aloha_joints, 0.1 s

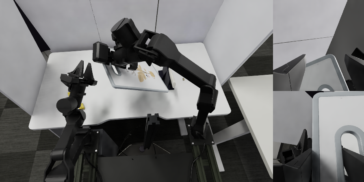R joints 62 103 128 -60 0 57, 221 128 401, 37 73 -58, 26 -68 -69, 32. L joints 0 43 15 62 21 -106, 261 228 342, 77 -37 52, -45 26 86, 51. Camera -163 26 840, 48 -2 -88, -7 -100 -2
[-0.004, 0.746, 0.259, 1.077, 0.374, -1.844, 0.59, 1.082, 1.801, 2.227, -1.041, -0.009, 0.990, 0.38]

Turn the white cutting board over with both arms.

[0.138, 0.765, 0.311, 0.907, 0.343, -1.670, 0.59, 1.109, 1.854, 2.170, -0.956, 0.027, 0.974, 0.00]
